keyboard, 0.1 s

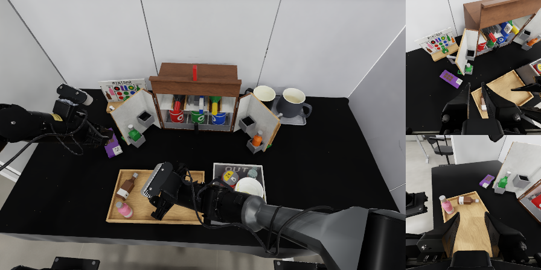R -131 532 207, -74 56 38, 41 -7 91, 51. L -252 430 309, 30 81 51, 89 -5 -45, 22. Camera 638, 0 82 57, 100 0 0

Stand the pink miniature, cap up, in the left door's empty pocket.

R> a6 f3 s7 q1 x1 L> a7 r1 s2 q2
